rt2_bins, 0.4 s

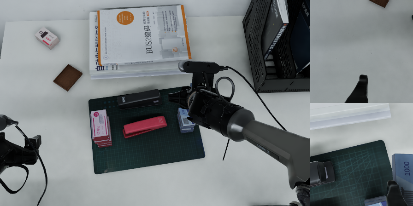R 321 -131 102, 49 -7 -87, -12 -99 1, 33. L 198 277 176, 61 -7 -79, -11 -99 0, 75. Camera -3 -10 854, 38 -2 -93, -3 -100 0

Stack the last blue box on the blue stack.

0 112 135 125 128 128 136 186 128 128 128 128 128 128 69
